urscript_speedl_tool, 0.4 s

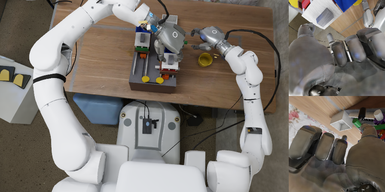R 256 839 461, -25 94 23, 4 25 -97, 41, tips -65 -135 237, -62 -189 238, -29 -143 139, -8 -144 134, 11 -149 126. L 110 702 301, 8 100 -3, 100 -8 -3, 36, tips -66 144 221, -65 190 222, -33 153 124, -12 156 120, 8 161 112. Camera 1037, 0 98 20, 100 0 0

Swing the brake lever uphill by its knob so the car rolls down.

speedl(in_tool([-0.009, -0.010, 0.050, -0.01, -0.36, 0.20]), a=5) # right
rq_move(148) # right
set_thumb([0.000, 0.000, 0.000]) # right
set_index([0.000, 0.000, 0.000]) # right
set_middle([0.000, 0.000, 0.000]) # right
set_ring([0.000, 0.000, 0.000]) # right
set_little([0.000, 0.000, 0.000]) # right
speedl(in_tool([0.001, 0.003, -0.001, 0.00, 0.01, 0.02]), a=5) # left
rq_move(153) # left
set_thumb([0.000, 0.000, 0.000]) # left
set_index([0.000, 0.000, 0.000]) # left
set_middle([0.000, 0.000, 0.000]) # left
set_ring([0.000, 0.000, 0.000]) # left
set_little([0.000, 0.000, 0.000]) # left
